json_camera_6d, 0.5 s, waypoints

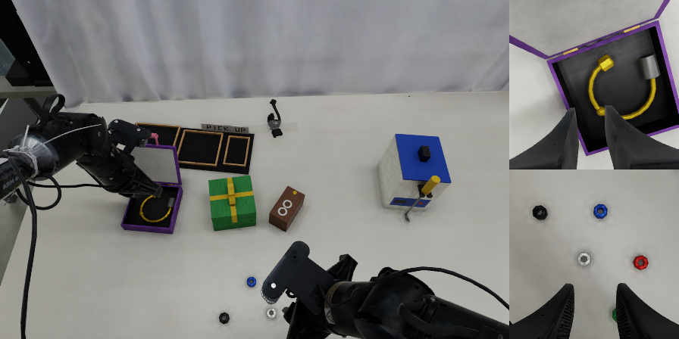R 64 204 504, -29 32 90, 63 -64 44, 29. L -243 40 664, 1 42 91, 93 33 -16, 15. Camera 655, 0 -56 -83
{"right": {"position": [0.064, 0.204, 0.504], "rotation": [-0.719, -0.694, 0.014, 0.630, -0.643, 0.436], "gripper": 0.029}, "left": {"position": [-0.243, 0.040, 0.664], "rotation": [0.367, -0.844, 0.391, 0.930, 0.329, -0.163], "gripper": 0.015}}

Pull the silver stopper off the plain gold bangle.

{"right": {"position": [0.064, 0.203, 0.504], "rotation": [-0.720, -0.694, 0.013, 0.629, -0.645, 0.433], "gripper": 0.028}, "left": {"position": [-0.246, 0.055, 0.677], "rotation": [0.167, -0.894, 0.415, 0.985, 0.139, -0.097], "gripper": 0.015}}
